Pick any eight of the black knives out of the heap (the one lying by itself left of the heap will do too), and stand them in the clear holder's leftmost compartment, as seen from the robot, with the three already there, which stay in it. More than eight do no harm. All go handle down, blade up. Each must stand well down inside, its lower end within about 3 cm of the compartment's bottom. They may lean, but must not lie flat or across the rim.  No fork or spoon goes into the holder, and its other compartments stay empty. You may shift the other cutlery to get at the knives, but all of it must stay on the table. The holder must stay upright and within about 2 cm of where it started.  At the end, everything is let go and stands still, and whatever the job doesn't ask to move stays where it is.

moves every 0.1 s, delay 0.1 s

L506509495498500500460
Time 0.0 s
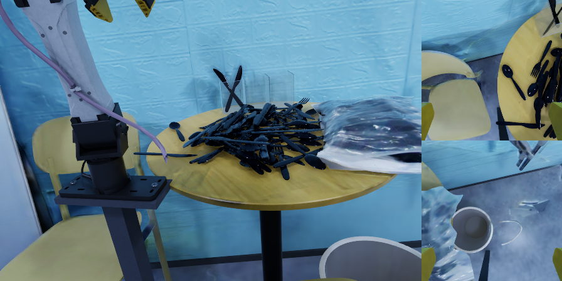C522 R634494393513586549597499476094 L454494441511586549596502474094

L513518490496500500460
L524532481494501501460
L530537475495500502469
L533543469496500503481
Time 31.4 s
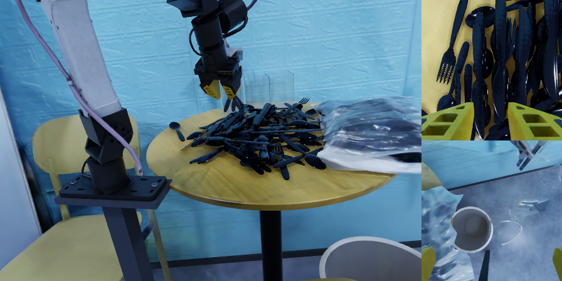C522 R634494393513586549597499476094 L505546428513593535589505454027

L507480502502501494500
L507480502502501494500
L507480502503500494500
L507480502503500494500
L506480503503500494500
L506480503503501495500
L507480503503501495500
L506480502503501495500
L507480503503500494500
L500500500500500500500
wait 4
L500499500
L500500500
hold
hold
hold
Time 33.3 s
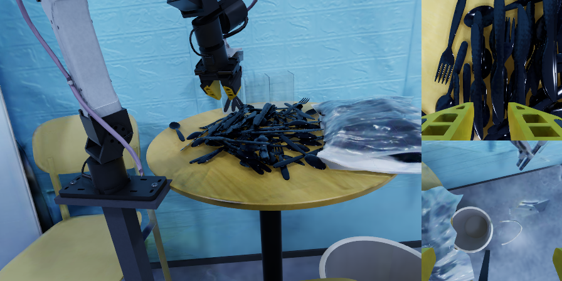C522 R634494393513586549597499476094 L506547428513593535589504454027

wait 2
L502506500502500497500
L503512500503501495500
L501520497504502493500
L502521495505502491500
L500519494503502493500
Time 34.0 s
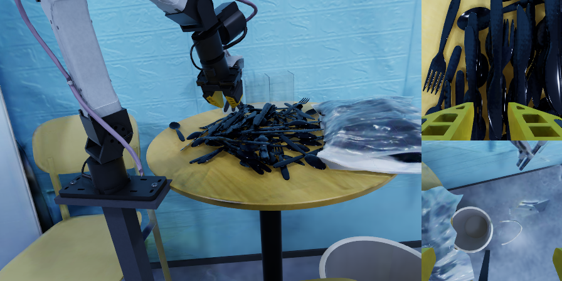C522 R634494393513586549597499476094 L506554428520589540589501454027

L500516495500502496500
L502511497499502498500
L502509498
L501510498
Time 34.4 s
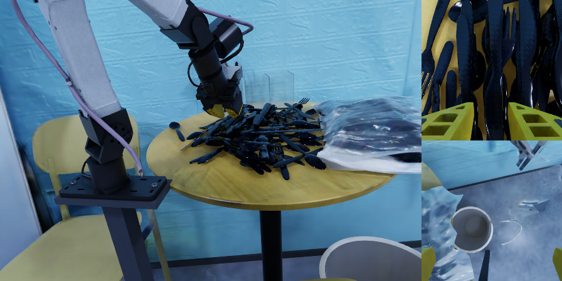C522 R634494393513586549597499476094 L506559428523588542589499454027

L500511497
L501508498
L501504498
L501502498
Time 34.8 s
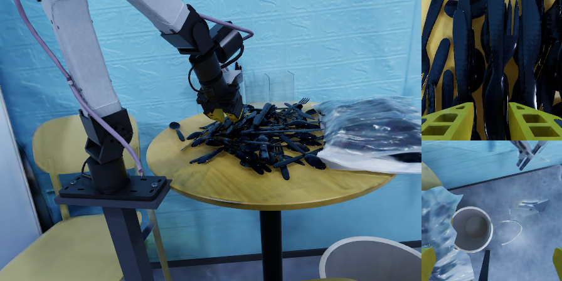C522 R634494393513586549597499476094 L506561428522588541589499454027

L501502498
L501502498
L501501498
L502501498
L502501499
L502501499
L502501498
L502501498
L502501498
L502501498
L502501498
L501501499
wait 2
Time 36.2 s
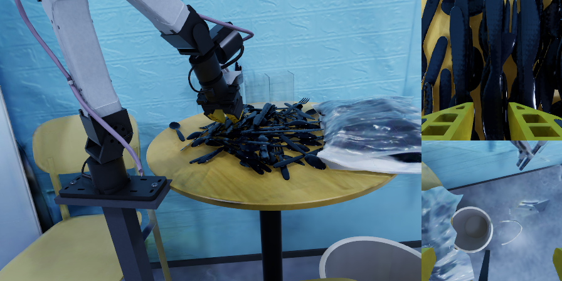C522 R634494393513586549597499476094 L506561427523589540588498453027

L500500500500501500495
L500500500500500500495
L500500500500500500494
L500500501500500500494
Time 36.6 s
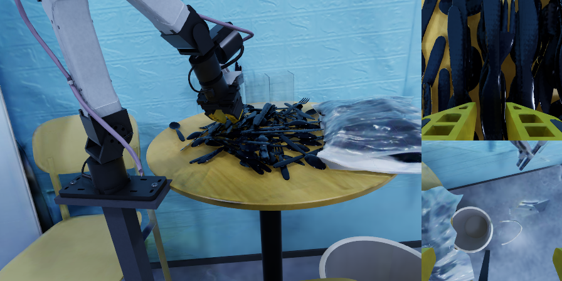C522 R634494393513586549597499476094 L507561427523589540588498453021

L500500501500500500494
L500500501500500500494
L500500501500500500494
L500500501500500500495
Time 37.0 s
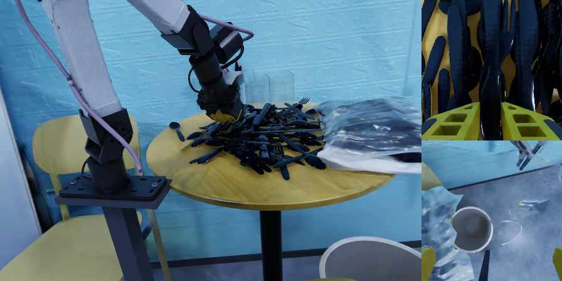C522 R634494393513586549597499476094 L507562427523589540588498453015

L500500501500500500495
L500500501500500500507
L500494500
L500489500
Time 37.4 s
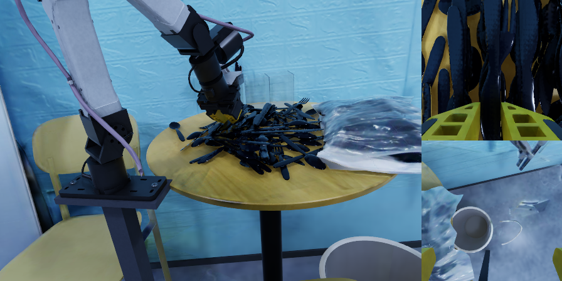C522 R634494393513586549597499476094 L506562427523589539588498452015

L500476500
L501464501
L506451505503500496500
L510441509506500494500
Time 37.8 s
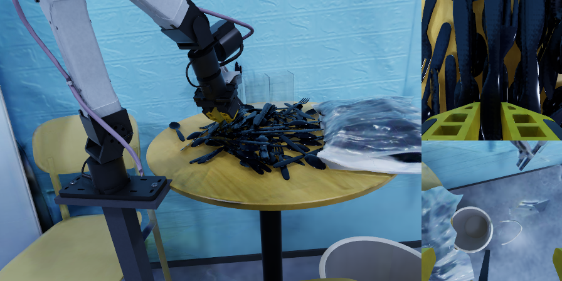C522 R634494393513586549597499476094 L504556425519592536588501452014

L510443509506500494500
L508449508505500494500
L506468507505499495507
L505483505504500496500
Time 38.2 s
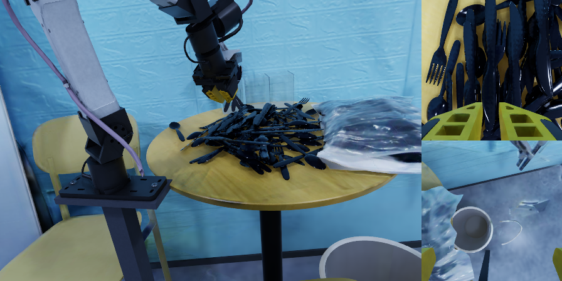C522 R634494393513586549597499476094 L506546426521591537588500452011

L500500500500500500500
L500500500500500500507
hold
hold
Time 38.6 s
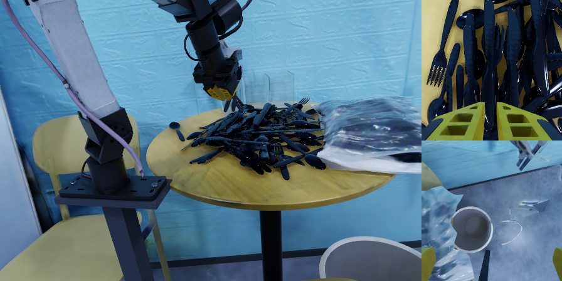C522 R634494393513586549597499476094 L506546426521591537588500452007

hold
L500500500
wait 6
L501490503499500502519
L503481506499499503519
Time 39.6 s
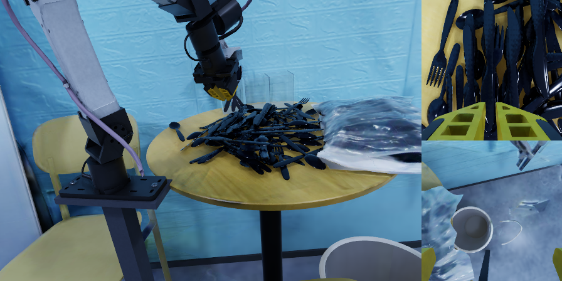C522 R634494393513586549597499476094 L505547425518592535588501452021

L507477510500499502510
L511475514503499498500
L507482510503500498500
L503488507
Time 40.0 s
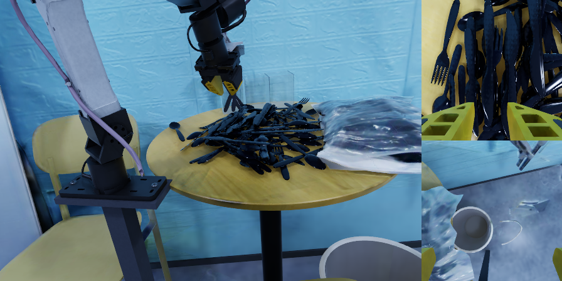C522 R634494393513586549597499476094 L507543427518592535588501452026

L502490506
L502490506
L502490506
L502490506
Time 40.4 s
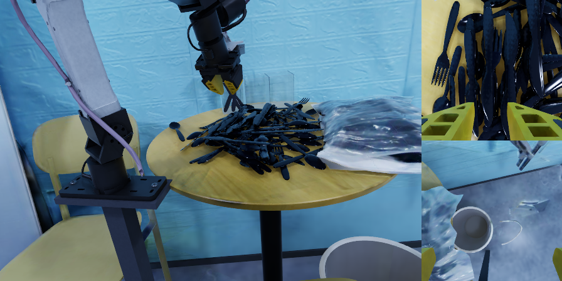C522 R634494393513586549597499476094 L507542427518592535587501451026

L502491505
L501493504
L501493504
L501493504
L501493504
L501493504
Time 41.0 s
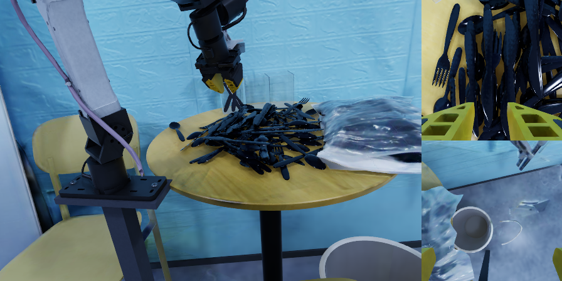C522 R634494393513586549597499476094 L507542427519592535587501451026

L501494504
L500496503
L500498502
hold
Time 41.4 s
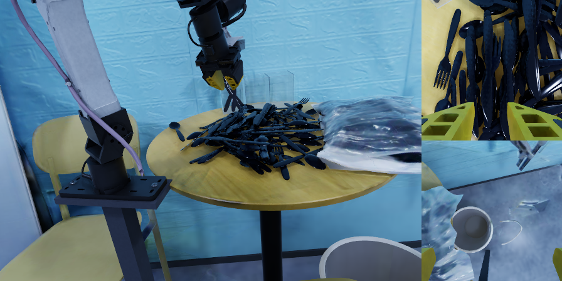C522 R634494393513586549597499476094 L508540428519591536588501452026

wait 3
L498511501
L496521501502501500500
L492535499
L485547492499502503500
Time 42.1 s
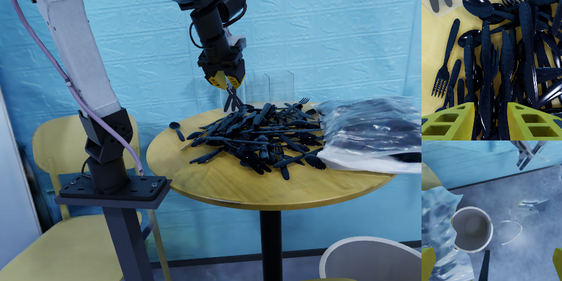C522 R634494393513586549597499476094 L509543430522589539587500451026

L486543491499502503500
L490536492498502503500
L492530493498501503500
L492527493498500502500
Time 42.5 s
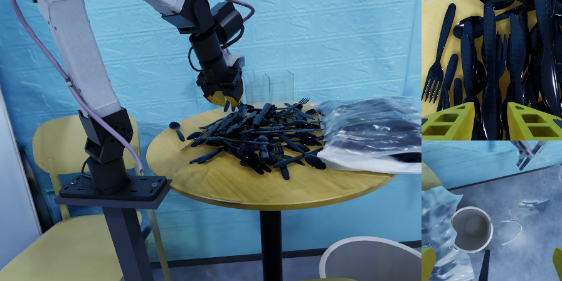C522 R634494393513586549597499476094 L508553430522589540587501450026

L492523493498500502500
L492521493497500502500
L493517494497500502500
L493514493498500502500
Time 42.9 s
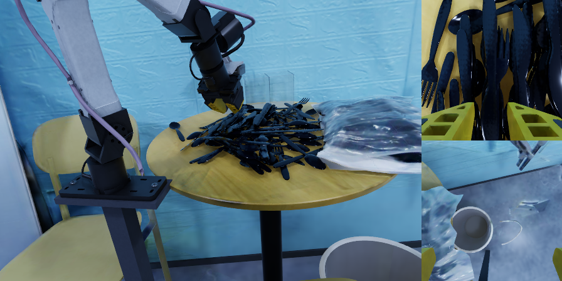C522 R634494393513586549597499476094 L507556430522589539587501450026

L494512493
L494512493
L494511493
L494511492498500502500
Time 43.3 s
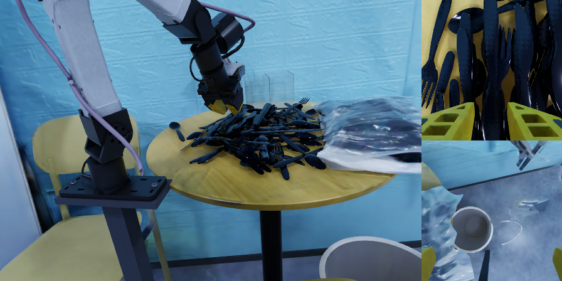C522 R634494393513586549597499476094 L507557430522589540587501450026

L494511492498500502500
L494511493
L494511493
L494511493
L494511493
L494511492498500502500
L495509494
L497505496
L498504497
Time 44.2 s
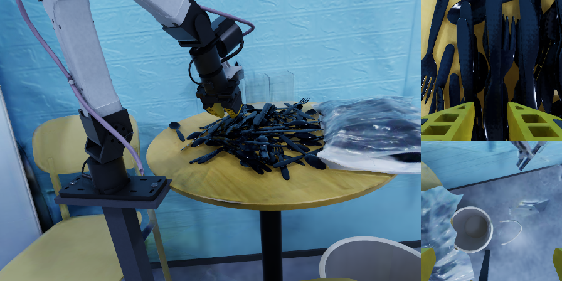C522 R634494393513586549597499476094 L506559429520590538587501450026

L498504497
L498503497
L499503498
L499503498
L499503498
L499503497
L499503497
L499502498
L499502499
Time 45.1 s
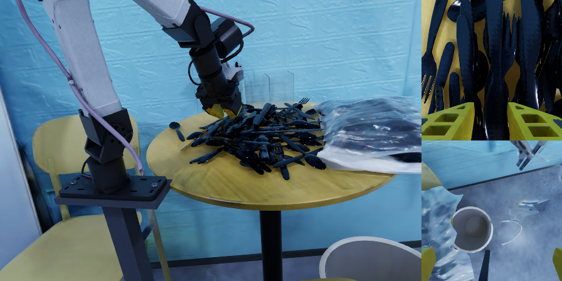C522 R634494393513586549597499476094 L506559428520590538587502450026

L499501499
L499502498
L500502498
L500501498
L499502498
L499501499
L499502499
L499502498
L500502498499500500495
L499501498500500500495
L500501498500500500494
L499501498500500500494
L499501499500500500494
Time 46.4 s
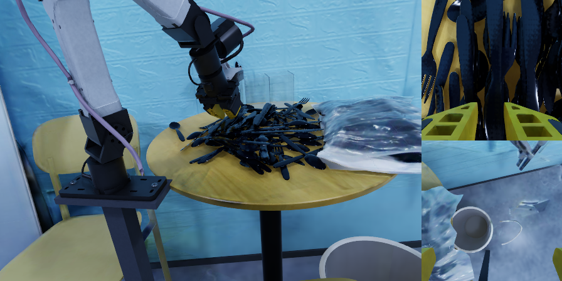C522 R634494393513586549597499476094 L505559428520590538587502450017

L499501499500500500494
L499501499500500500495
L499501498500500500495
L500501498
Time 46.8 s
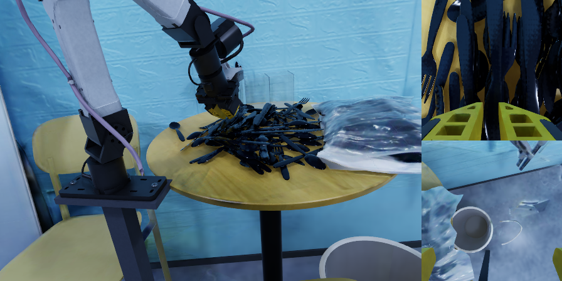C522 R634494393513586549597499476094 L505559428520590538587502450009

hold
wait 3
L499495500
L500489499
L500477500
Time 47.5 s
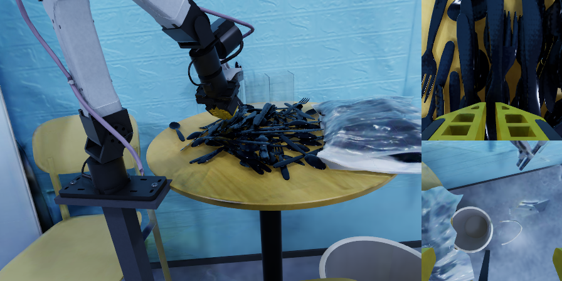C522 R634494393513586549597499476094 L505560428519591537587502450006

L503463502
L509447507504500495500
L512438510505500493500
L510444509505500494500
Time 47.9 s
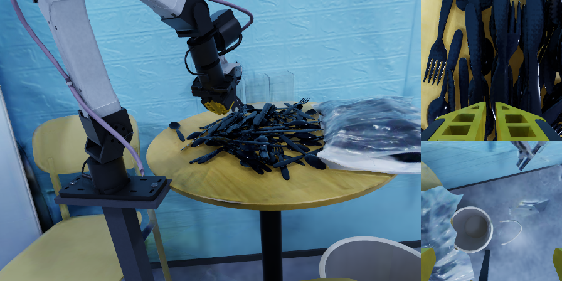C522 R634494393513586549597499476094 L503551426516592535587504450006

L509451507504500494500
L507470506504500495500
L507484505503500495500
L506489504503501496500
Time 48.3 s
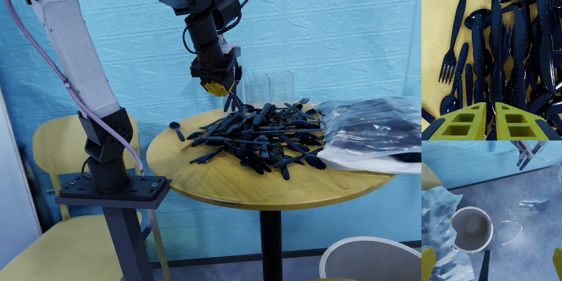C522 R634494393513586549597499476094 L504544428518592536587503450006

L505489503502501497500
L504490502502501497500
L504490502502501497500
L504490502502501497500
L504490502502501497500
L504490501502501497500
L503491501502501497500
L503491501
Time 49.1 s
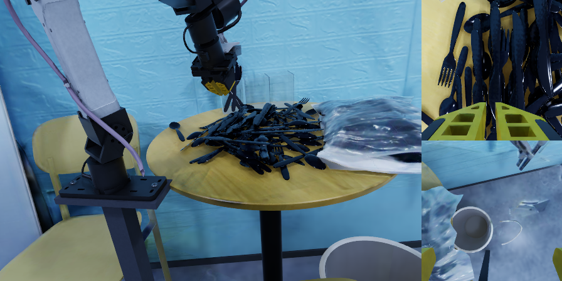C522 R634494393513586549597499476094 L505543428519591537587502450006

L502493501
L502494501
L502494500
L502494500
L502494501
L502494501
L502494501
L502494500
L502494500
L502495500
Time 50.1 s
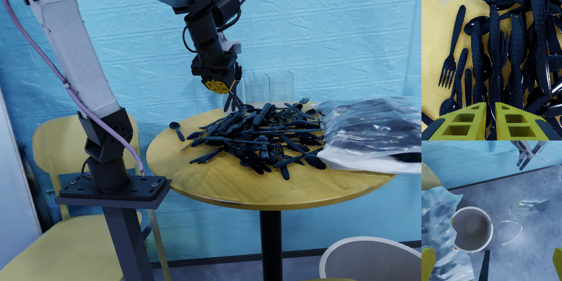C522 R634494393513586549597499476094 L505542428519591538587502450006

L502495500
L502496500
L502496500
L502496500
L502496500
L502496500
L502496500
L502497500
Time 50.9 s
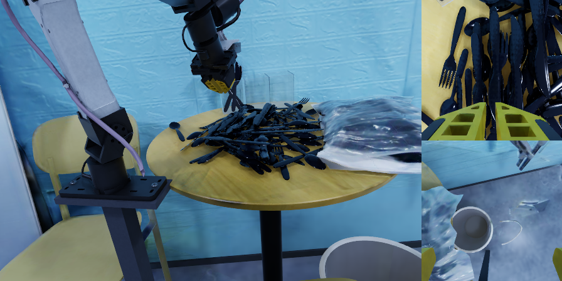C522 R634494393513586549597499476094 L505542428520590538587502450006

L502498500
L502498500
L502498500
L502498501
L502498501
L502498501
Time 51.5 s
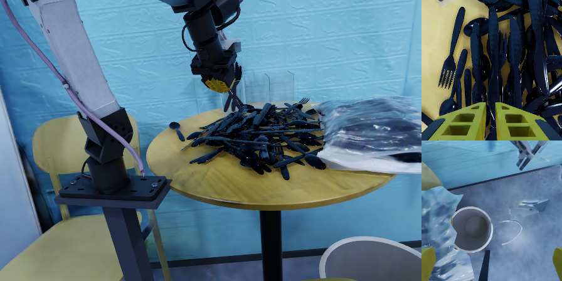C522 R634494393513586549597499476094 L505542428520590538586501450006

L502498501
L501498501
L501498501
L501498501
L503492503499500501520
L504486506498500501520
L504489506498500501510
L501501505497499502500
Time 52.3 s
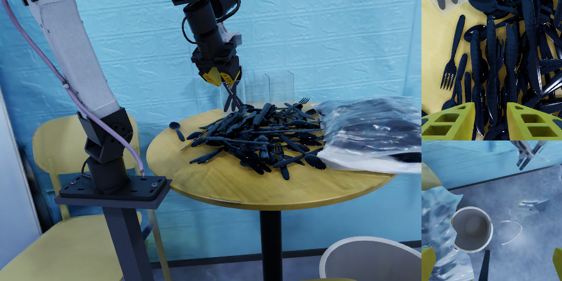C522 R634494393513586549597499476094 L507536429523589539586500449025

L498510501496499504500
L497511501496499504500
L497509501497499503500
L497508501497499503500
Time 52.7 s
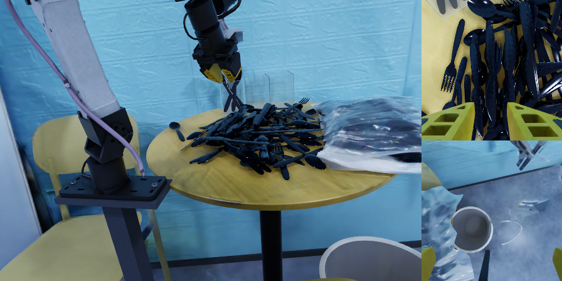C522 R634494393513586549597499476094 L507536430522590538586500449026

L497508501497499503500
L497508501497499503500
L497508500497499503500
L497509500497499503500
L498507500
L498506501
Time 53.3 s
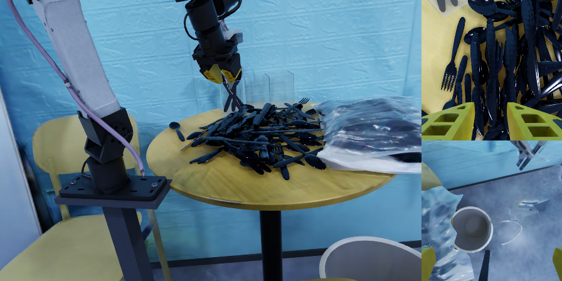C522 R634494393513586549597499476094 L507537430521591537586501450026

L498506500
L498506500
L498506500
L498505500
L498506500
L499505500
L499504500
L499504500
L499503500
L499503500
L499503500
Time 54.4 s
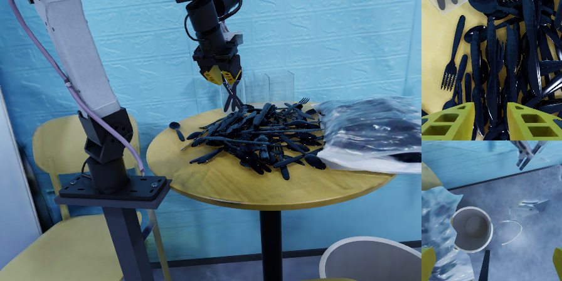C522 R634494393513586549597499476094 L507538430520591536587501450026

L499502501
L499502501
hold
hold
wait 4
